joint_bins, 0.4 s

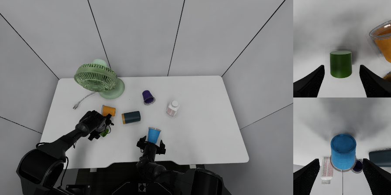R joints 69 110 -51 -61 52 -49, 251 -67 71, 67 -19 -72, 27 96 0, 80. L joints -23 104 -61 14 50 -88, 317 219 63, 8 15 -99, 83 -56 -1, 67. Camera 79 -19 885, 47 -2 -88, -1 -100 2

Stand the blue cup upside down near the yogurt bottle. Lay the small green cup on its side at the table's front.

128 128 128 128 128 128 204 128 128 127 128 128 128 170
